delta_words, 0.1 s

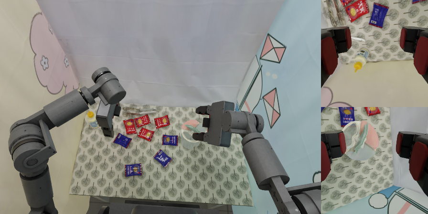R 199 986 457, -21 88 42, 15 -39 91, 106. L -240 994 464, -12 99 8, -19 6 -98, 106. Camera 1261, 0 87 49, 100 0 0

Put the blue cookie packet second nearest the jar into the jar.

R left 10 up 10 near 14 tipnear 6 ccw 3 tipleft 7
